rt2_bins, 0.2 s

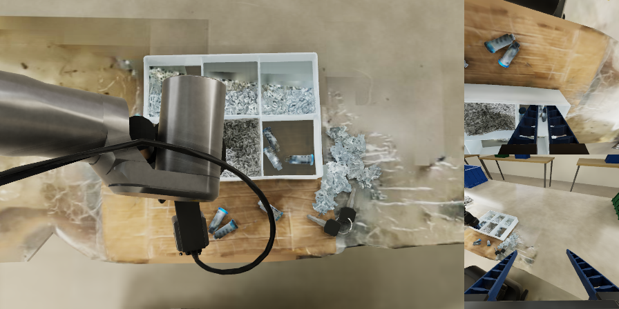R 241 -413 239, 75 31 -59, 39 -92 0, 101. L 300 84 23, 0 13 -99, -23 96 13, 13. Camera 190 -2 893, 15 0 -99, 2 -100 0

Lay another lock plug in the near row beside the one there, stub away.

0 128 128 128 128 128 128 0 128 133 128 128 128 128 255
